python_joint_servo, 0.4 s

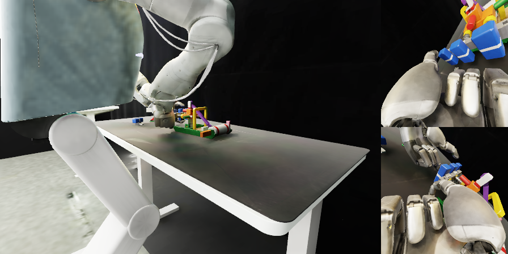R joints 74 -22 -26 96 79 -25 25, 391 98 60, 63 77 -10, 29 -11 95, 0, tips -30 -93 193, -28 -95 193, -18 -75 101, 2 -78 93, 20 -85 82. L joints 83 -48 -36 81 45 2 -5, 504 151 73, 48 -88 2, 0 -3 -100, 68, tips -56 62 199, -56 143 199, -21 77 100, 0 79 94, 18 86 83. Camera -139 -683 200, 63 75 -19, 77 -64 0
right.servo_j([1.291, -0.379, -0.459, 1.683, 1.372, -0.437, 0.444])
right.gripper.move(0.000)
right.move_thumb(-0.030, -0.093, 0.193)
right.move_index(-0.028, -0.095, 0.193)
right.move_middle(-0.018, -0.075, 0.101)
right.move_ring(0.002, -0.078, 0.093)
right.move_little(0.020, -0.085, 0.082)
left.servo_j([1.456, -0.834, -0.636, 1.411, 0.783, 0.042, -0.082])
left.gripper.move(0.068)
left.move_thumb(-0.056, 0.062, 0.199)
left.move_index(-0.056, 0.143, 0.199)
left.move_middle(-0.021, 0.077, 0.100)
left.move_ring(0.000, 0.079, 0.094)
left.move_little(0.018, 0.086, 0.083)

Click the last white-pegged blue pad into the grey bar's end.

right.servo_j([1.293, -0.412, -0.468, 1.728, 1.366, -0.434, 0.462])
right.move_ring(0.002, -0.078, 0.094)
left.servo_j([1.473, -0.874, -0.647, 1.442, 0.767, 0.049, -0.088])
left.gripper.move(0.077)
left.move_thumb(-0.057, 0.060, 0.199)
left.move_index(-0.058, 0.146, 0.199)
